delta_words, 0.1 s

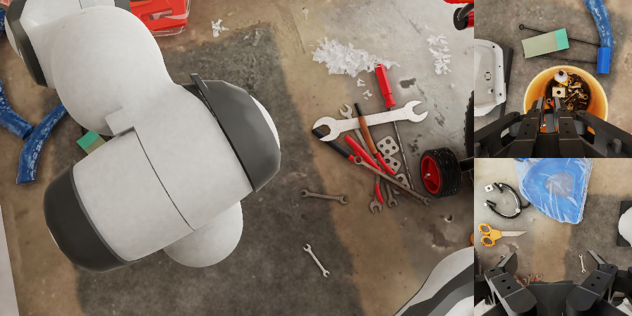R 367 751 -64, -1 100 -2, -92 -1 -40, 85. L -253 889 395, -3 96 -26, -56 20 81, 12. Camera 1072, 0 97 25, 100 0 0

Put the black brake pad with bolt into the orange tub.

L right 2 down 8 near 3 tipaway 0 close 12
